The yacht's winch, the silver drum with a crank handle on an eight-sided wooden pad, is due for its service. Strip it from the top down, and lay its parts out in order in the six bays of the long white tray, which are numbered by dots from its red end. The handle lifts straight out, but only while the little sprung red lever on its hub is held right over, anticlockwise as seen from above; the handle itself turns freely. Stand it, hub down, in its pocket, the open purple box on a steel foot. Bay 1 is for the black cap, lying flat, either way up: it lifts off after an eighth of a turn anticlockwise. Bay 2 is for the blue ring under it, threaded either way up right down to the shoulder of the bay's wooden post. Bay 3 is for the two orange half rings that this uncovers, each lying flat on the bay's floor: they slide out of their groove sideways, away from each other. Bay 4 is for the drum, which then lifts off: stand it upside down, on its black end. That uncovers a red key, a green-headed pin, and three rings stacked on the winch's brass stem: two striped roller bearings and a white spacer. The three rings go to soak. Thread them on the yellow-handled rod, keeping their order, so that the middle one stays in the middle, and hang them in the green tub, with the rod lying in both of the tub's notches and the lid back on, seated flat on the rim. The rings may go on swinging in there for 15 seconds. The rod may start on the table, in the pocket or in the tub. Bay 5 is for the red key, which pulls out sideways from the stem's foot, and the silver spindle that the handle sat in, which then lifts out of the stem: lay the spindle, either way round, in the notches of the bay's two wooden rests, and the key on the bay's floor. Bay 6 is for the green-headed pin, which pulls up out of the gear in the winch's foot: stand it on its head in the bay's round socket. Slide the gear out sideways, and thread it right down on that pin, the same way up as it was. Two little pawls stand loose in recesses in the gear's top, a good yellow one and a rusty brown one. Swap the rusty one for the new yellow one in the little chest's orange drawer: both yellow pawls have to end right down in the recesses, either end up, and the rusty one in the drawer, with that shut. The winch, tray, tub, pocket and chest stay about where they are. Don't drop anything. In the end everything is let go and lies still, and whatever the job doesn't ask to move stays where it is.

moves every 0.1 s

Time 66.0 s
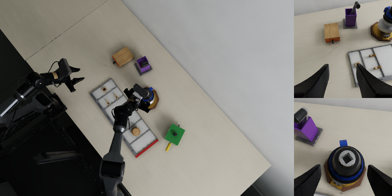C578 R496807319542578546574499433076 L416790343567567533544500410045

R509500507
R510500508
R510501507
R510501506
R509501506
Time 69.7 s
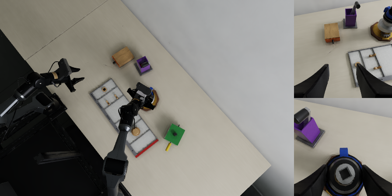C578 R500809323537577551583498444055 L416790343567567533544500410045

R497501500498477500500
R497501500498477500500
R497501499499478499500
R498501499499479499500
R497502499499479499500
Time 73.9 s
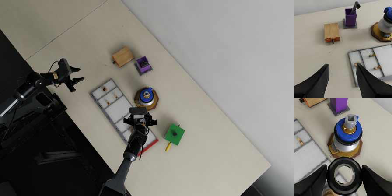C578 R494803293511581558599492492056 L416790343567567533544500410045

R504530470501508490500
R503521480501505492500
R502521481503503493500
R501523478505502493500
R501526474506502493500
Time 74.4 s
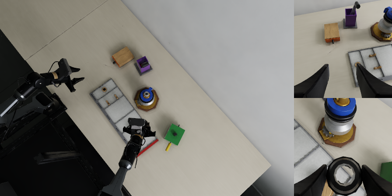C578 R494814282523578558597484483056 L416790343567567533544500410045

R501528472505500495500
R504524474505499497500
R502518482505498499500
R499518482505496502500
R497523478504494505500
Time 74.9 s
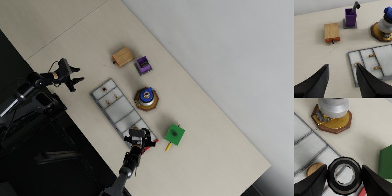C578 R496822271526574562596482481056 L416790343567567533544500410045

R496528472502494507500
R494530473501494509500
R492529479500493509500
R492527486500493510500
R491524490500493509500
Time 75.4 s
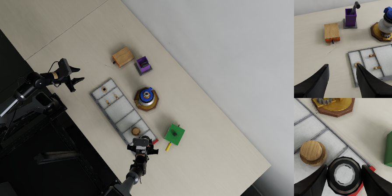C578 R497832262516575564598491485056 L416790343567567533544500410045

R491520493500494508500
R490517495500495506500
R490515497499496504500
R490515498499496503500
R491514498499496503500
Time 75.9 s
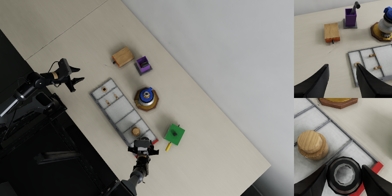C578 R497837261510577563599496488056 L416790343567567533544500410045

R492514499500497503500
R493513499500497503500
R494511499500497503500
R494507499501498502500
R494504500
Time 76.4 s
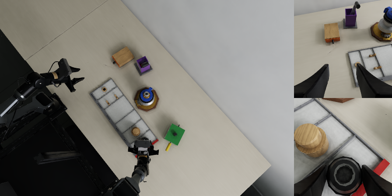C578 R496840261508577563599498489056 L416790343567567533544500410045

R494503501
R494504500
R493504499
R494503499
R495502499
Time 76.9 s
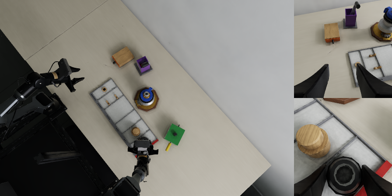C578 R496840261507576564600499491056 L416790343567567533544500410045

R497502499
R498502499
R498502499
R499502498
R499502499
R499502499
R499502498
R499502499
R499502499
R499502499
R499501499
R499501499
R500501499499500500514
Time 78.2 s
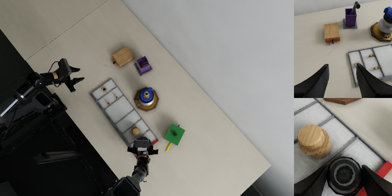C578 R495841261507576565600499491058 L416790343567567533544500410045

R500501498499500500509
hold
R502497502
R502497502
R502497502
R503479505503502496500
R503460509505505492500
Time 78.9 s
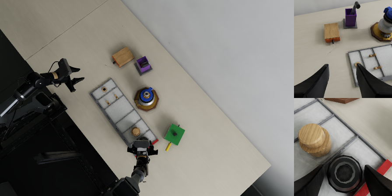C578 R495838261509576564599497490065 L416790343567567533544500410045

R502456526506506493500
R501461539505507495500
R503468545503508497506
R505470545503509498506
R505473540502508499500
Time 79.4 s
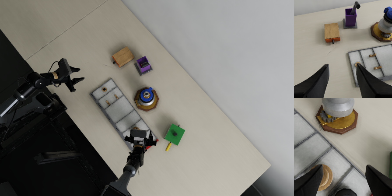C578 R495825276520573565598489482070 L416790343567567533544500410045

R504474539502508500500
R504475540501507500500
R503477539500507501500
R502478539500505501507
R502478539500505502507
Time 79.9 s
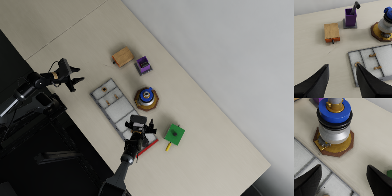C578 R497816291526573563596488474075 L416790343567567533544500410045

R502477540501504503500
R501483530501502502500
R500484529501501502500
R500484529502501502500
R501483529502501503500
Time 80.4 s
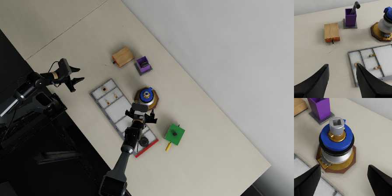C578 R497810304526574562595492471076 L416790343567567533544500410045

R501483526502500502500
R500486522502500502500
R499489518
R500492515501500502507
R500493514500500503507
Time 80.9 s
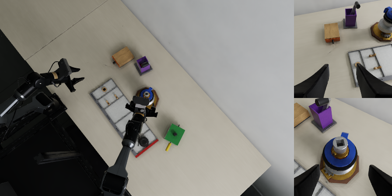C578 R498807310524575562595495470081 L416790343567567533544500410045

R500493513500500503500
R500493513500500503500
R500493512500500503500
R501493512
R501494510501499502500
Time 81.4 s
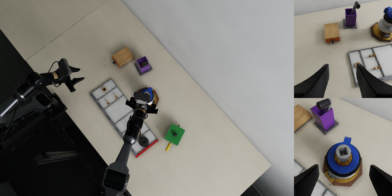C578 R497806314520577561595499470083 L416790343567567533544500410045

R501494507
R500495505
R501495505
R502495505
R502495505
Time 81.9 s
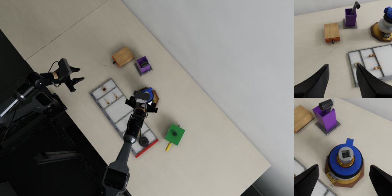C578 R497805315519577561596500471083 L416790343567567533544500410045

R502496503
R502497502
R502498501
R501499501
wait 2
R504506505
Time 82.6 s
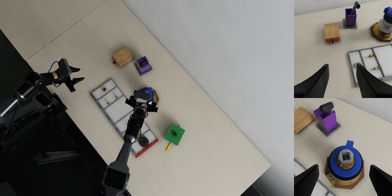C578 R497805316519577562596500471083 L416790343567567533544500410045

R505511509
R506514512
R504509509
R503506508
R502504508
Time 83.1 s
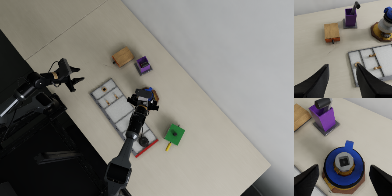C578 R499810319519577561596500471083 L416790343567567533544500410045

R502504509
R502504508
R502504508
R502504508
R502503507
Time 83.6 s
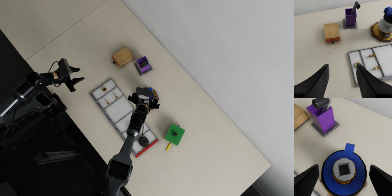C578 R499813321519577561596500471083 L416790343567567533544500410045

R501501505
R501499503
R501498503
R501498502
R500498502
R500498502
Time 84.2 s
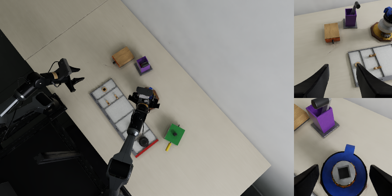C578 R500813322519577561596500471083 L416790343567567533544500410045

R500499501
hold
hold
hold
R499500500499500500495
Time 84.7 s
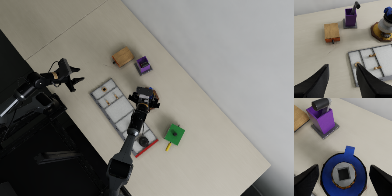C578 R500813322519576562596500471082 L416790343567567533544500410045

R499500500499500500495
R499500500500500500490
R499501500499500500490
R499501500499500500490
R499501500499500500490
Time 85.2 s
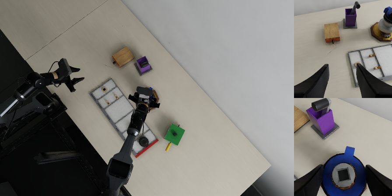C578 R500813323519576562596500471067 L416790343567567533544500410045

R499501499499500500490
R500501499499500500490
R500501499500500500495
R500501499500500500495
R499501499500500500495
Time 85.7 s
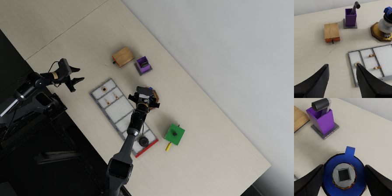C578 R500813322519576562596500470066 L416790343567567533544500410045

R499501499500500500505
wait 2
R500490499
R500479499
R499460498504500499500
R500442498507500497500
R497442489508500497500
R494450480507500498500
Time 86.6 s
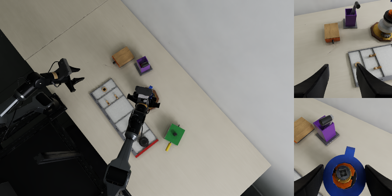C578 R499798320521572566596499470066 L416790343567567533544500410045

R490473469505500499500
R488492463
R490499472
R491503475505500499500
R490506474507500499500
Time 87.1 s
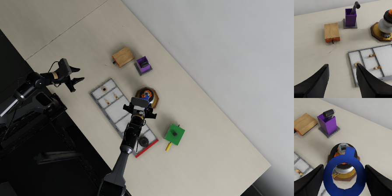C578 R495797306521572566595499470066 L416790343567567533544500410045

R491506476508501499500
R492510476507501499500
R492514475507501498500
R491518473508501498500
R493511481507501499500
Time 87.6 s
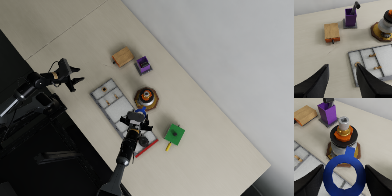C578 R491806293523568570595500469066 L416790343567567533544500410045

R493511482508501498500
R493514480509501498500
R493517478509501497500
R492518477509502497500
R491518477508502497500
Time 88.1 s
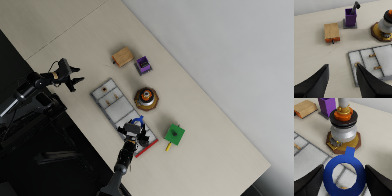C578 R487815283525562574595500468066 L416790343567567533544500410045

R493517477508502497500
R495517481507502497500
R497517486506501498500
R498515490505501498500
R499511493504502499500
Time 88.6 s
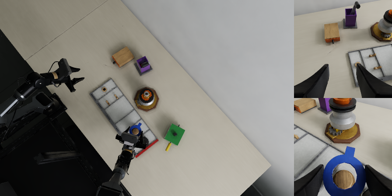C578 R484823275528557577594499467066 L416790343567567533544500410045

R499509497503501499500
R500508500
R502508500
R502508500
R502507500
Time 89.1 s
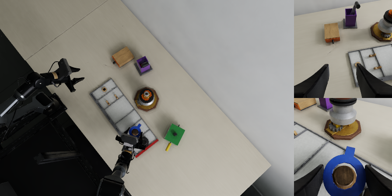C578 R484827274528556578594499467066 L416790343567567533544500410045

R501507500
R501506501
R501504500
hold
hold
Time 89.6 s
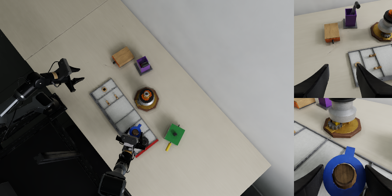C578 R484830274528556578594499466066 L416790343567567533544500410045

hold
hold
hold
hold
hold
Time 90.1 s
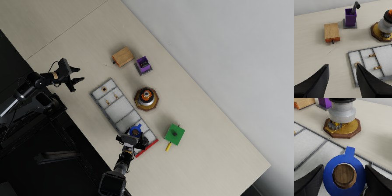C578 R484829274529555578594499466066 L416790343567567533544500410045

R500502501
R500503502
R500504503
R501504503
R501503504
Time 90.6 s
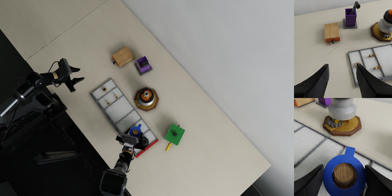C578 R484832274529556578594499466066 L416790343567567533544500410045

R502501505500500501500
R502500506497500501500
R502501506494500502500
R502502505491500503500
R502502504489500504500
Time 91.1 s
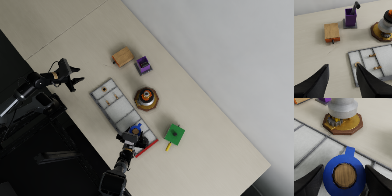C578 R484832276527561575594500466066 L416790343567567533544500410045

R501504502488500504500
R501504501487500504500
R501504500488500503500
R501504500489500503500
R501504500491500503500
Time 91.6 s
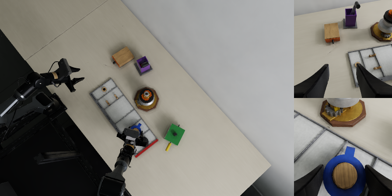C578 R484834276523573565594500466066 L416790343567567533544500410045

R501504500492500502500
R501504500495500501500
R501504500497500501500
R501503501
R501502501
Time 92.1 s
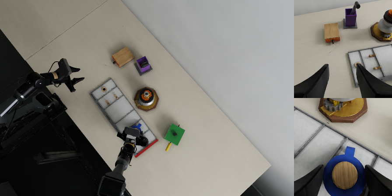C578 R484836276522576561594500467066 L416790343567567533544500410045

hold
hold
hold
R501501501499500500514
R501501500499500500511
R501500500499500500506
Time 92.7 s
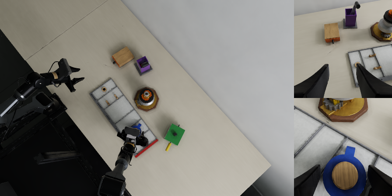C578 R484836276522577561594500467077 L416790343567567533544500410045

hold
hold
hold
R501482503502500501500
R501464505503500503500
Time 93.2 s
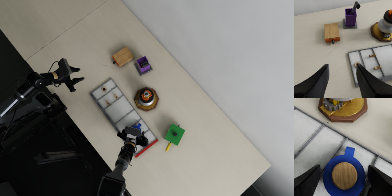C578 R484834276521577561594501467077 L416790343567567533544500410045

R502457518502502505500
R504460528500503506500
R505469534498505506495
R505474534496507506495
R503482528496508505495
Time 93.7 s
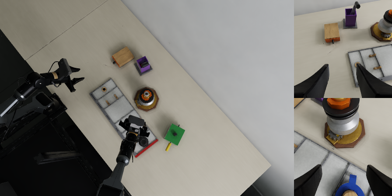C578 R488819289519578560591508460072 L416790343567567533544500410045

R504485528495510502493
R505485530494510500494
R505486528495510499500
R505485528496511498495
R505486527497512497495
